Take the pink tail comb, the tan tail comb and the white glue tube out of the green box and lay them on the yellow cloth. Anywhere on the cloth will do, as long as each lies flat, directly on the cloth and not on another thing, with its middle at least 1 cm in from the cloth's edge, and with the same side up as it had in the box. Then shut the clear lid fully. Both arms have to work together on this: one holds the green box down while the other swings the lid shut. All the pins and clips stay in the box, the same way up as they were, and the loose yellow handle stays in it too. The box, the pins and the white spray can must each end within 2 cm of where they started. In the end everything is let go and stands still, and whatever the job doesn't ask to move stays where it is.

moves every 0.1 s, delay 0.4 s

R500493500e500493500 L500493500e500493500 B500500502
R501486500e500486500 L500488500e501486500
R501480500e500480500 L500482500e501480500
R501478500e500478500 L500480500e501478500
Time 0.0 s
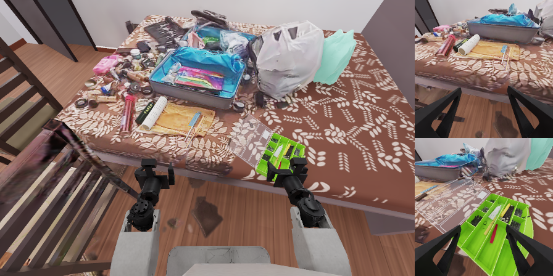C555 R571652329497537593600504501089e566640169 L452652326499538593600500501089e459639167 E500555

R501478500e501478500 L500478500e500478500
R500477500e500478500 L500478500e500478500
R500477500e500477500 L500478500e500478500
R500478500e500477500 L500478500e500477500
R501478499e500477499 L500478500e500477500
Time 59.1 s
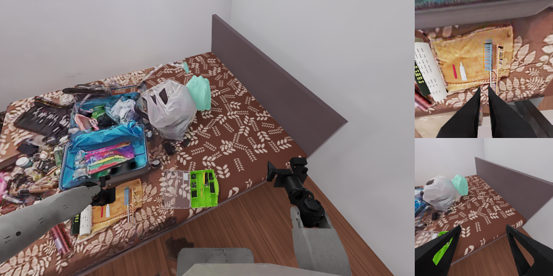C556 R570656326497537593600504501089e566644167 L379729308498599512597499523014e366598227 E500555

L563498509501503496500
L563498510501502497500e519523505
L564498510501502497500e521525506
L566499507500503496500
L566502501499504497500
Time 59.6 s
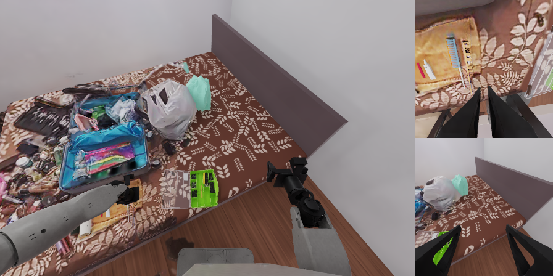C556 R570656326497537593600504501089e566644167 L407731310502599512598496518014e372606229 E500555

L565500505500503497500
L566497510501502497500
L565496510501503497500
L565497510501503497500
L564498509500503497500
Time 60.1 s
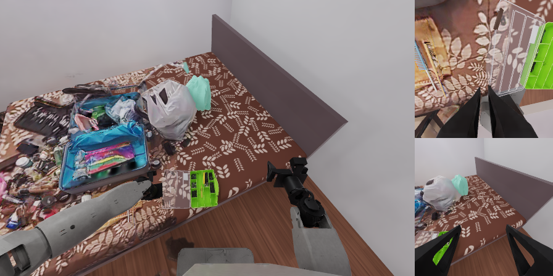C556 R570656326497537593600504501089e566644167 L435731314505599513599493515014e381617233 E500555

L562504508500502497500
L558509508501502497500
L549517507499502498500
L542521505498502498500
L532522506497501499500
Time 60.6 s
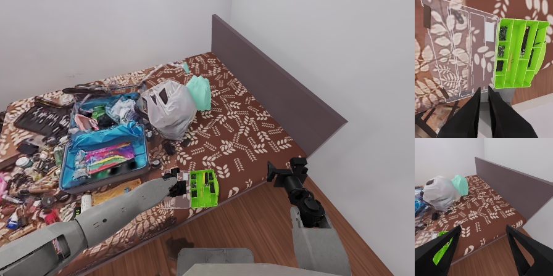C556 R570656326497537593600504501089e566644167 L462731318509599513599490510014e393626239 E500555

L526521504496501499500
L517519503497500499500
L513517503498500500500
L508512501
L506508501
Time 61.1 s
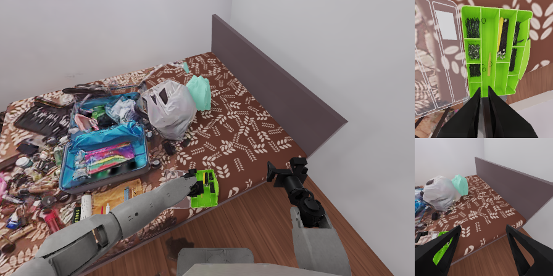C556 R570656326497537593600504501089e566644167 L485741321512599510599487509014e412636246 E500555

L507502501
L505499502
L503497501
L502498501
L502498500
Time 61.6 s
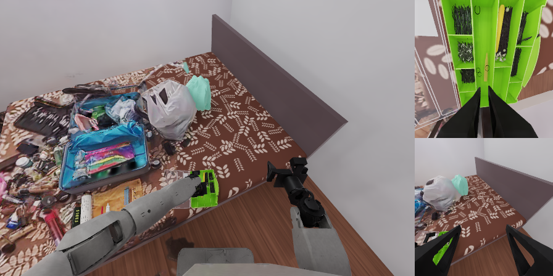C556 R570656326497537593600504501089e566644167 L488749322512599508599488509014e419639249 E500555

L502498500
L501498500
L501498500
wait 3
L499502499499501499500
L499504498498501498500
L497506498
L497505499499500499500
L499506499
L500506499
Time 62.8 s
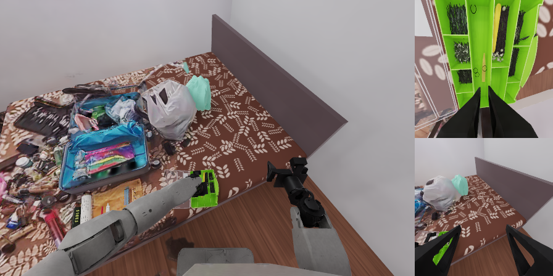C556 R570656326497537593600504501089e566644167 L489749322513599507599487508014e420639249 E500555

L501505500499500500500
L502505500
L502506501498500500500
L501505501
L502505501
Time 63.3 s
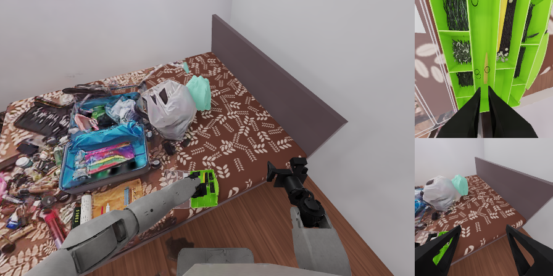C556 R570656326497537593600504501089e566644167 L488753321514599505599485508014e422639250 E500555

L502506500499500499500
L501506499
L501506500
L501506500
L501504501
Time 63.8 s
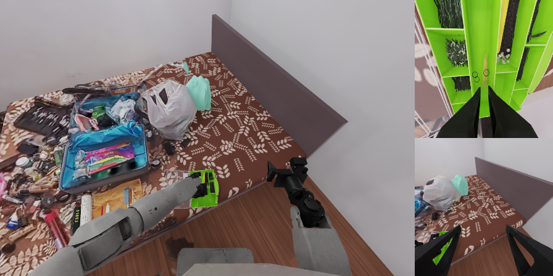C556 R570656326497537593600504501089e566644167 L489756322515599504599485509014e425640251 E500555

L501504500
L501504501
L500504500e504497506
L500503500e503497506
L501501502
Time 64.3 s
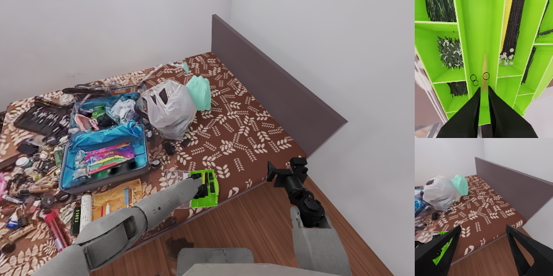C556 R570656326497537593600504501089e566644167 L490759321515599503598485509014e428640252 E500555

L501502500
L500500500500500500500
hold
hold
hold
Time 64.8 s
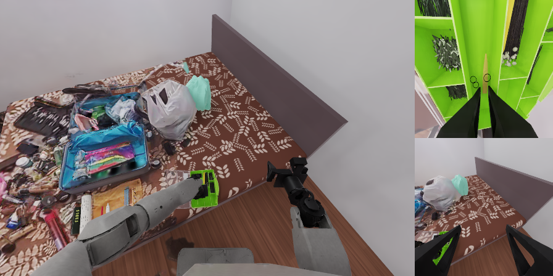C556 R570656326497537593600504501089e566644167 L490761321515599501599485507014e429640254 E500555

L499502498499500504500
L498503498499500508500
L498502498500500510500
L498501500500499509500
L498500499500500506492
L500500499500500502493
L499500498
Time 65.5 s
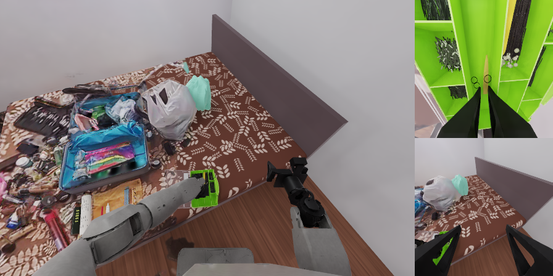C556 R570656326497537593600504501089e566644167 L490761321510600501599490507014e431640254 E500555

L499500498
L498500498
L495494498
L493489497
L493478498501499500500
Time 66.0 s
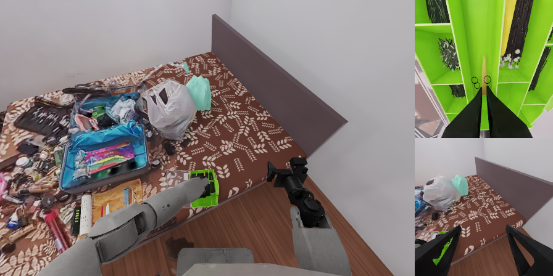C556 R570656326497537593600504501089e566644167 L490761322501600501600499507008e433641255 E500555

L495469500502500499500
L499466501504500495500
L498468501505500493500
L495483499503499496500
L495495498
hold
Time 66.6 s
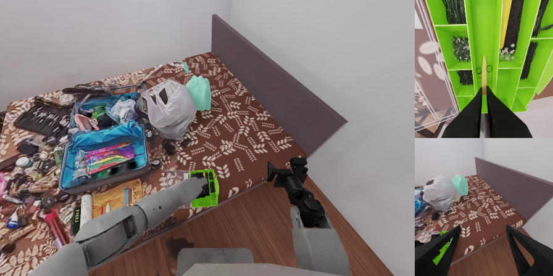C556 R570656326497537593600504501089e566644167 L489753321503600503600497507008e426639253 E500555

L502497500
L502497501
L501497501
L501498501
L501498500
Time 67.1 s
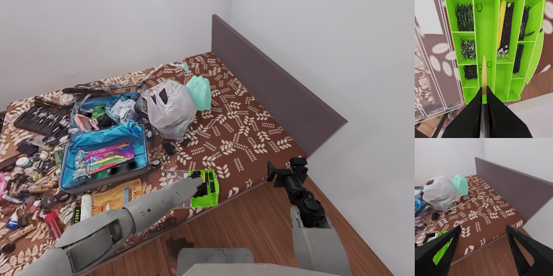C556 R570656326497537593600504501089e566644167 L487747320507600507599493507008e418638250 E500555

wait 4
L492491499
L485483497502500500500
L470475496504500501500
L456472494505499502500
L445474491503499502500
L440478490502498502500
L437485489500497502500
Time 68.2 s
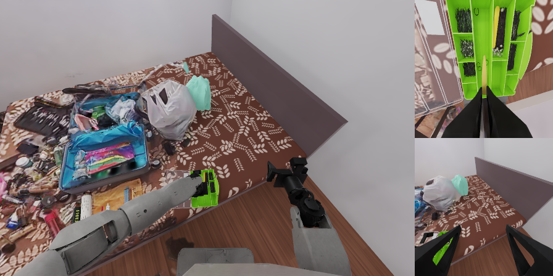C556 R570656326497537593600504501089e566644167 L487742320509599508599491507008e414636248 E500555

L437490487499497502500
L438495487499497502500
L438497487499497501500
L438499487498497502500
L437499487498497502500
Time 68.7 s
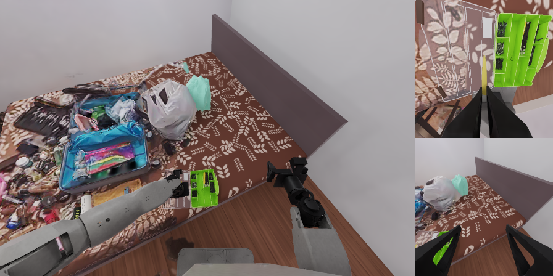C556 R570656326497537593600504501089e566644167 L461731316506599513599493510008e393625240 E500555

L438499488499497502500
L437499487499497502500
L434500487498497502500
L434500487498497502500
L435499489499496503500
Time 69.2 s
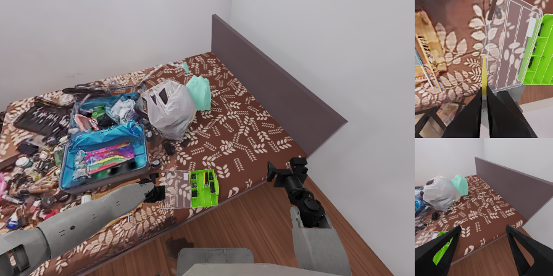C556 R570656326497537593600504501089e566644167 L434730311505599512599494515008e379614233 E500555

L436499488499497503500
L436500487498497502500
L435501487498497502500
L438509488498496503500
L443517488498496503500
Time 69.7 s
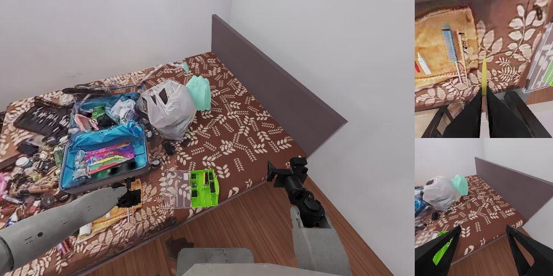C556 R570656326497537593600504501089e566644167 L405731305503599510598495521008e370603227 E500555

L457528489497498501500
L471536490496500500500
L484537494496500499500
L492535499497500499500
L495530503
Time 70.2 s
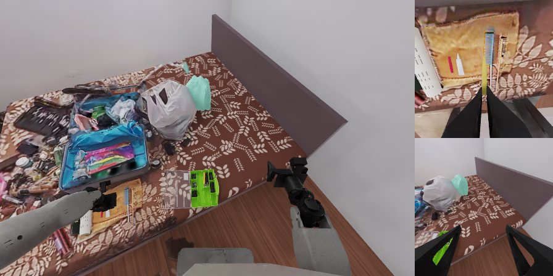C556 R570656326497537593600504501089e566644167 L375735301499600508596498527008e367600225 E500555

L497526504499500499500
L499521502
L497517501498500500500
L499512502
L499508503
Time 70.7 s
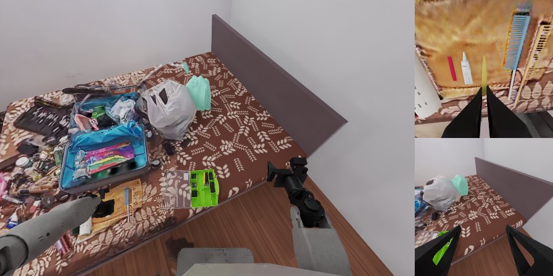C556 R570656326497537593600504501089e566644167 L368752297500600503596499527008e375611230 E500555

L500502502500500500517
L498499501500500500517
L498498500500500500511
L497498500
L497498500
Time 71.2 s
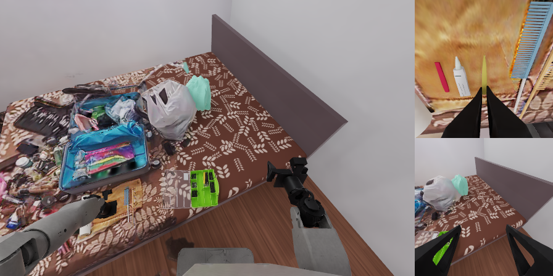C556 R570656326497537593600504501089e566644167 L368760297502600501596498527011e383618234 E500555

L497498500
L497498500
L498498500
L499498500
hold
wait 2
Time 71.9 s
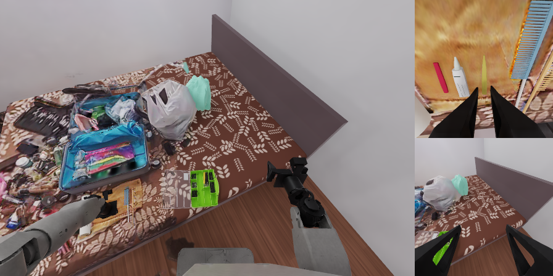C556 R570656326497537593600504501089e566644167 L367761297502600501596498527023e383619234 E500555

hold
R495508502497498502460 L497496500
R489517503494495504460 L495494500
R480531505489492507460 L494490500
R476537508487490508460 L496487501
R472542509485489509462e515508526 L500479500502501498500
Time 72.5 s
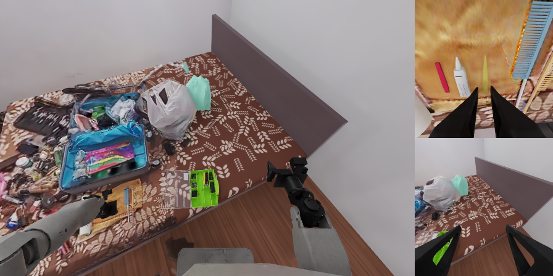C556 R570656326497538593600505501081e566645168 L367760297501600501596498527023e382618234 E500555

R471545510484488509480 L501472500505501497500
R472546510484488509500 L508463501510501494540
R473545511485488509500 L514459497514502492540
R471545511484488510500 L533468498516503489540
R471545511484488510500 L547479499517503488523
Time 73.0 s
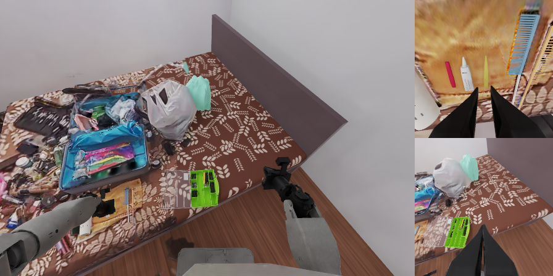C556 R560672327480553582598518512000e569647174 L366755298502600502597497526023e379614233 E500555

R473545513484488509500e519505548 L559490501517503488511
R473545512484488509500e521503552 L567493502517504487500
R477545512485489508500 L563494502517504488500
R478545513486490508500 L561494503517503488500
R477545511485490509500 L560494503516503488500
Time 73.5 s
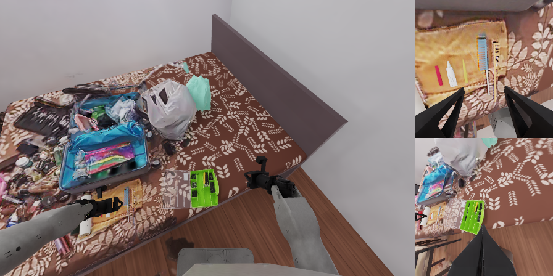C556 R542700331450568553586544525000e575652194 L380738302519593531595474517077e367600222 E500555

R475544510484489509500e508492566 L561494504516503489500
R479541510489492506500e502491559 L557497504515503490500
R483542511492494504500e495490554 L553499503513502490500
R487537510496497501500e488492541 L544503502507501494500
R489529508 L536506501e514517496
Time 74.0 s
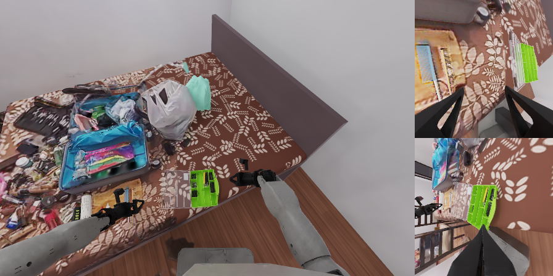C556 R528722333432569525573563527000e580653216 L407735305538575554589454502078e368604218 E500555

R484519505 L528505502e512514497
R485518500 L525505500
R491514499 L520505497
R495509500 L515504498
R497502502 L508501499
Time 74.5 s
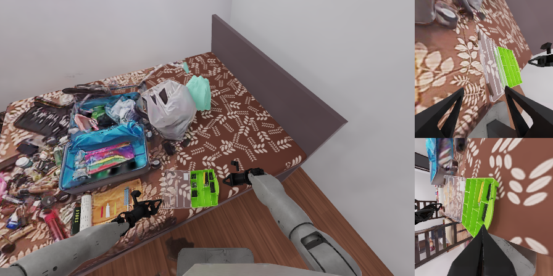C556 R519742336426566511567570525000e578649238 L432735309548559565583445489078e376614216 E500555

R498497504 L504500499
R499497502
R499498501
R499498501
R499498501
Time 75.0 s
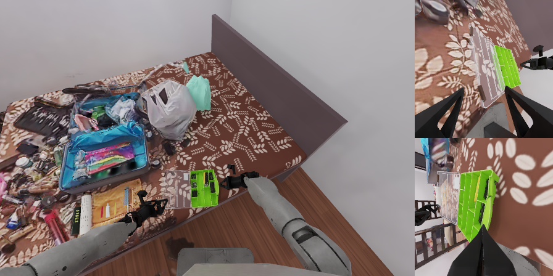C556 R516749334426566509567571524000e573649242 L438736309548559565582444489078e379618216 E500555

R499498501
R500498501
R500498501
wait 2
R496501500
R492505500500501500500
R490506500
R490506500
R493507501
R496505501
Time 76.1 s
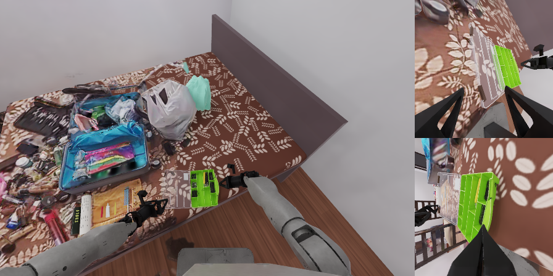C556 R515749335426566510566571524000e572648243 L438737309548559565582444489078e379618216 E500555

R498505501
R499508500
R500508500
R500505500
R500505499
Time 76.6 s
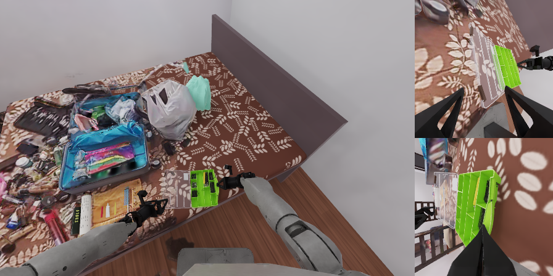C556 R512752335426566511566571524000e568647246 L438737309548559565582444489078e379618216 E500555

R501504498
R502504498
R502504497
R502504497
R502504497
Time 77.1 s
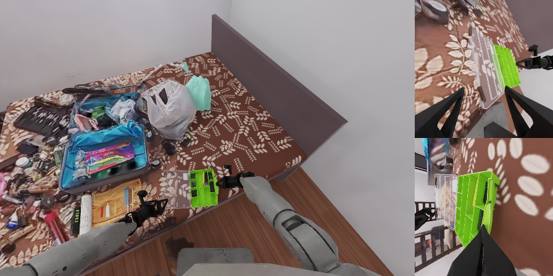C556 R511753337424565511565572524000e566646250 L438737309548559565582444489078e379618216 E500555

R502504498
R502503498
R502503498
R502502498
R502502498
R502503497
R502503497
R502503497
R502503497
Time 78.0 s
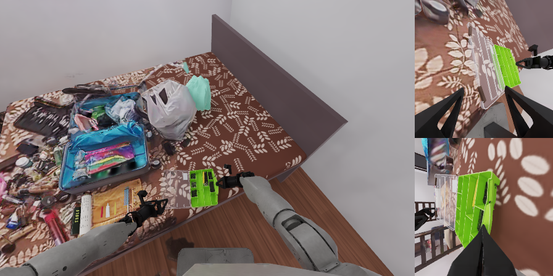C556 R511753337425565511565572524000e566646250 L438737309548559565582444489078e379618216 E500555

R502503497 L511508500
R502502497 L523518500
R502502497 L533504500500500501500
R502501497 L536483502500501503500
R502501497 L534461506504505508500
R502501497 L528454510507508514500
R501501497 L537457511508511517500
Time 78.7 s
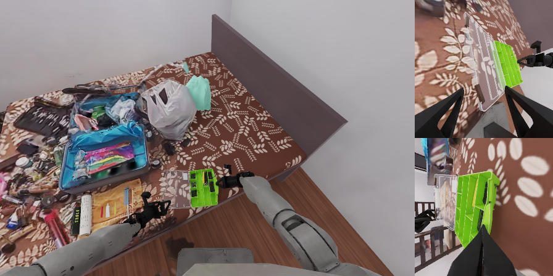C556 R511753337425565511565572524000e566646250 L443741307547561564583445490078e381620217 E500555

R501502497 L543464513509511518500
R501502497 L549477513508513519493
R502502497 L553485514508514519493
R502501498 L551494515507514519493
R502501498 L549499514506515519500
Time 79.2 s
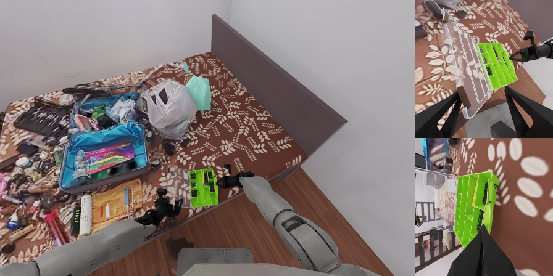C556 R511753337425565511566571525000e566646250 L460727308539566565592468477079e380618220 E500555

R501501497 L542506514506514520500
R501501498 L536510514507513520500e533521520
R501501498 L530515512506512520500e534519519
R501500498 L528520507505512520500
R501500498 L525522506505513519500
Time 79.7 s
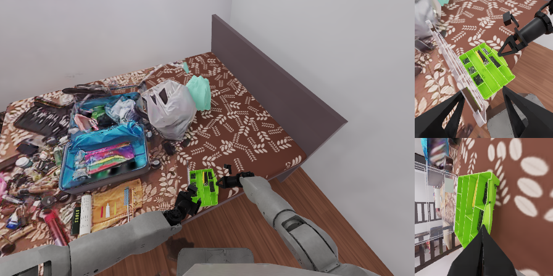C556 R511753337425565512566571525000e566646250 L483725312530571564587507452070e389626230 E500555

R501500498 L522519510506513518500
R500500498 L517517510505514517500
R501500498 L513515509505515516500
R500500498 L510512506504513514500
R500499498 L507511504503512512500
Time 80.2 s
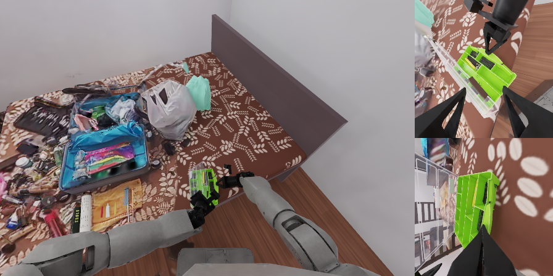C556 R511753337425565511566571525000e566646250 L497735313519574565564541435070e405634239 E500555

R500499498 L506508499502510509500
R500499498 L503504497502507507500e506504495
R499499498 L503501494501504504500e503505487
R499499498 L501501489501501502500
L500501486
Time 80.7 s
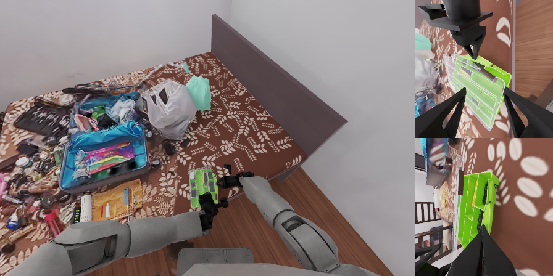C556 R511753337425566511566571525000e566646250 L503744313516573566535558427070e414637247 E500555

L500500487
R499500498 L501499492500500501460
L499500496500500501460e500501493
L498499500500500500460e499500494
L498500499500500500465
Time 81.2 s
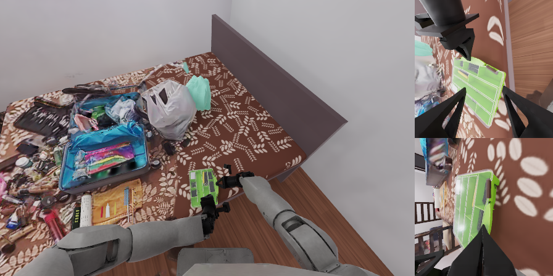C556 R511753337425566511566571525000e566646249 L505744310516573566527561426070e415638244 E500555

L498500500500500500480
L498500500
L498499501
L498499501
hold
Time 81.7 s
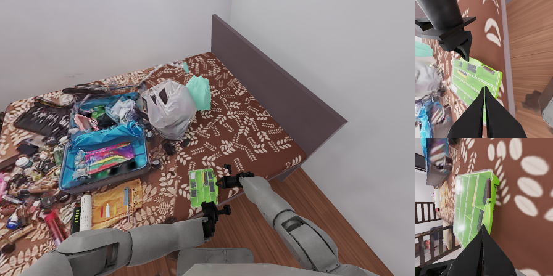C556 R511753337425565511566571525000e566646249 L505744308516573567526562426001e415639242 E500555

L500500502
L502501503
L502505505
L502507507
L503504505
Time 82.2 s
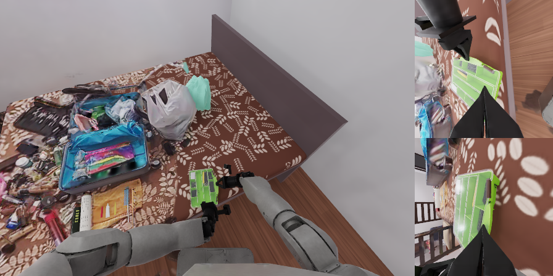C556 R511753337425565511566571525000e566646249 L505745308516573567526562426000e415639242 E500555

R501500499 L503500502e503501497
L502498501
R500499499 L501498501
L501500498
L501500498
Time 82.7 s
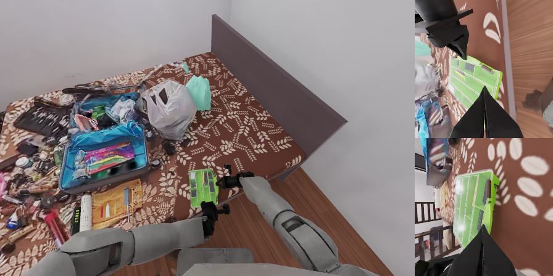C556 R511753337425565511566571525000e566646249 L504747309515573566526562426000e417640243 E500555

L501499500
hold
hold
hold
L500502500
